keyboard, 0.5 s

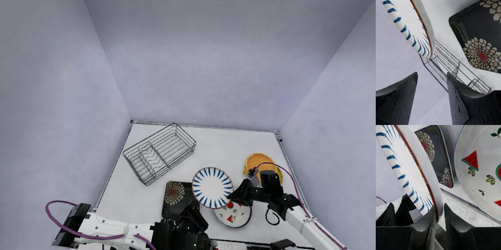R 208 746 239, -72 60 36, 52 80 -29, 10. L 24 702 187, 44 62 64, -54 76 -37, 41. Camera 896, 1 73 68, 100 -1 0

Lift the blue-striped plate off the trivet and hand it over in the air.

R> w1 x10 L> d2 f1 w2
